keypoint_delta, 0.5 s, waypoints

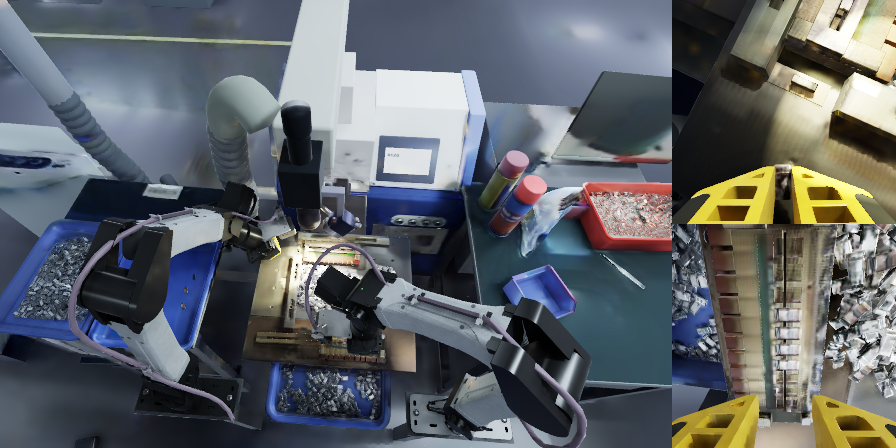R 61 770 212, 1 100 0, 6 0 100, 27. L -152 799 453, 47 86 22, 38 3 -93, 7. Camera 872, 1 84 55, 100 -1 0

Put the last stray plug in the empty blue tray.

R500500500500500496500500505 L496485498505493514508492506
